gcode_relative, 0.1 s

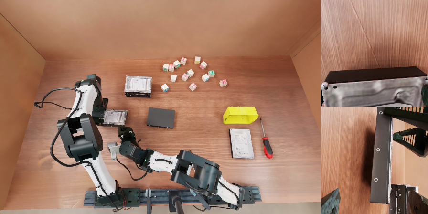R 286 245 57, 72 56 -40, 47 3 88, 70. L 373 360 50, -18 14 -97, 98 -4 -19, 89. Camera 74 56 881, 38 0 -92, -1 -100 0

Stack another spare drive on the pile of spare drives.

T1 G91 G1 X1.1 Y2.7 Z-0.2 A0.2 B0.0 C0.0 S69.5
T2 G91 G1 X2.3 Y-0.1 Z1.3 A0.3 B1.2 C0.0 S86.8
